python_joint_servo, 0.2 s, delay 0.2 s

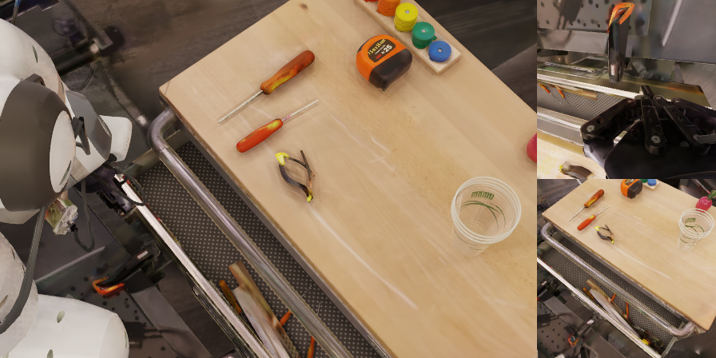R joints 44 1 3 -164 -42 149 82, 225 189 -32, 13 -34 -93, -4 94 -35, 0. Camera 73 -373 1231, 26 34 -90, 80 -61 0
arm.servo_j([0.771, 0.017, 0.055, -2.860, -0.726, 2.603, 1.425])
arm.gripper.move(0.000)

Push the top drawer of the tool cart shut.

arm.servo_j([0.893, 0.332, 0.008, -2.707, -1.338, 2.618, 2.153])
